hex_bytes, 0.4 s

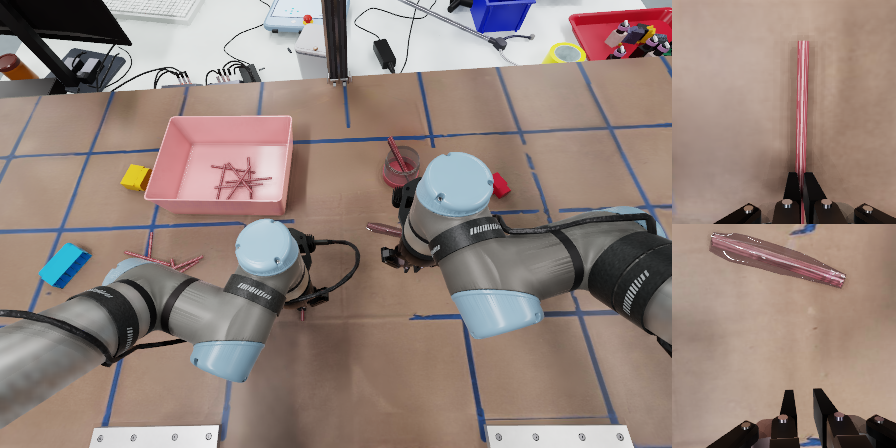R 117 617 181, 0 100 0, 100 0 2, 15. L -111 688 120, 0 100 -7, 100 0 3, 5. Camera 704, -5 91 41, 100 5 0

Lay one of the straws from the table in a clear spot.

800800800800800800D2C7FB80180A8027F9806F93
